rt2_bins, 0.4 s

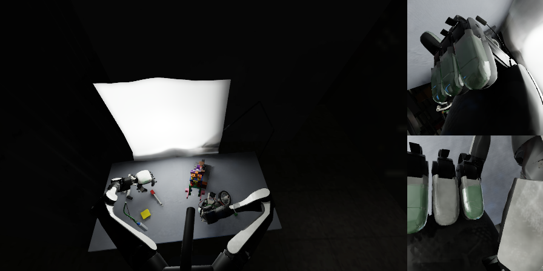R 292 -144 81, 25 -81 -53, -3 -56 83, 30, tips 44 98 65, 48 46 73, 19 76 -1, 32 72 -13, 47 73 -29. L 405 324 54, -33 -31 -89, 66 -75 1, 34, tips 14 -101 67, 19 -44 73, 9 -76 -4, 27 -74 -14, 44 -77 -30. Camera -43 -41 1200, 63 -2 -78, -2 -100 1

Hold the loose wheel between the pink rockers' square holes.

0 131 116 120 128 128 128 160 128 128 128 128 128 128 128 128 128 128 128 128 128 128 128 128 128 128 128 128 128 146 128 128 128 128 128 128 128 128 128 128 128 128 128 128 128
